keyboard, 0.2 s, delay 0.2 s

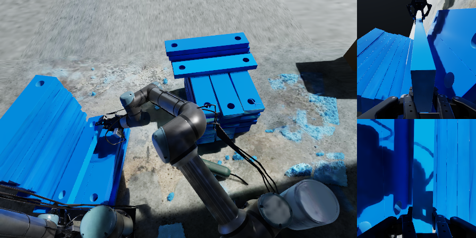R -484 974 624, -93 35 10, -35 -94 4, 35. L -583 991 192, -40 18 90, 34 94 -4, 35. Camera 1168, -2 83 56, 100 3 0

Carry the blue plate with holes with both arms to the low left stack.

R> a4 f2 s1 x34 L> a1 f2 s2 x35
